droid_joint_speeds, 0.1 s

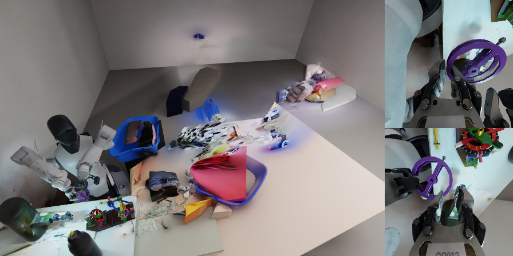R joints -112 83 120 -99 56 -34 61, 366 -95 329, 0 10 -100, 95 -30 -3, 32. L joints -52 -79 37 -111 156 33 29, 268 -51 281, -11 -31 -95, 96 -28 -2, 10. Camera 1532 217 1658, -66 42 -62, 53 85 0

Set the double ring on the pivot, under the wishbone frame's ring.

[0.00, 0.00, 0.00, 0.00, 0.00, 0.00, 0.00, 0.73, 0.01, 0.03, 0.02, -0.02, 0.01, 0.00, -0.01, 1.00]
